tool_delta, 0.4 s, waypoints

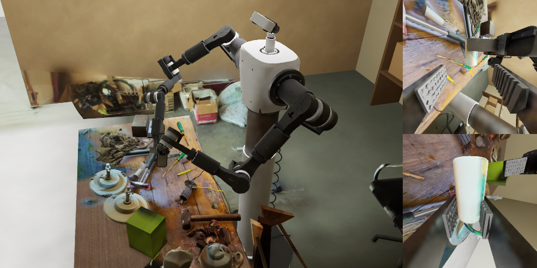R -222 1132 1513, -6 62 -79, -5 -79 -61, 24. L -184 1085 1446, -12 61 78, 4 -79 62, 58. Camera 1297, 0 56 83, 100 0 0

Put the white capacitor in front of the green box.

R500500500500500500476 L500502513500499499490
